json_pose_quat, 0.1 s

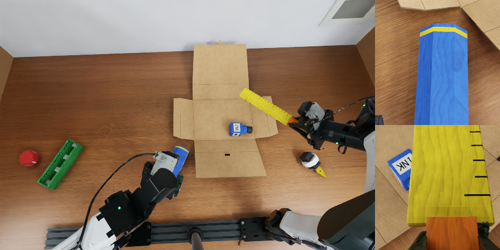R 301 -313 193, 53 59 -61, 75 -66 2, 20. L 190 79 115, 59 -29 -75, -43 -90 1, 73. Camera 68 20 797, 37 -1 -93, -4 -100 -1
{"right": {"position": [0.301, -0.313, 0.193], "rotation": [0.174, -0.816, -0.375, -0.403], "gripper": 0.020}, "left": {"position": [0.190, 0.079, 0.115], "rotation": [0.084, 0.912, -0.205, 0.345], "gripper": 0.073}}

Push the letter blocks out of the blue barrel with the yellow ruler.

{"right": {"rotation": [0.175, -0.817, -0.374, -0.402], "gripper": 0.016}, "left": {"position": [0.188, 0.080, 0.104], "rotation": [0.076, 0.914, -0.217, 0.334], "gripper": 0.074}}
